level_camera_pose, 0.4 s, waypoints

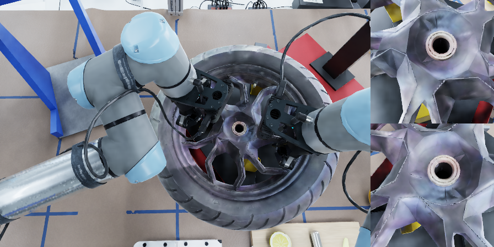R 232 559 150, -3 99 15, 37 -13 92, 14. L 51 578 231, 33 94 -2, -47 15 -87, 14. Camera 794, 1 94 33, 100 -1 0
R558640287497599515537487592014 L513644308533594498453515413014

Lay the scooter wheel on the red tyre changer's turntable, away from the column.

R557640288496599516537487592003 L513645308532595498453514413003
